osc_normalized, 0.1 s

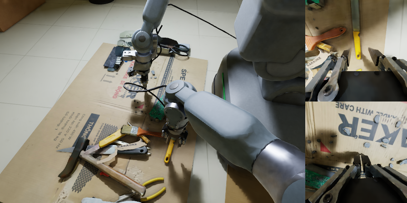R 391 -82 25, 0 -2 -100, 17 -98 2, 5. L 212 229 61, -1 0 -100, -97 23 1, 47. Camera 238 538 729, 11 -60 -79, -98 -18 0

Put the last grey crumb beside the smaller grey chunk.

[0.000, -0.057, 0.004, 0.007, 0.002, 0.001, 0.97, 0.000, 0.000, 0.000, 0.000, 0.000, 0.000, 0.09]
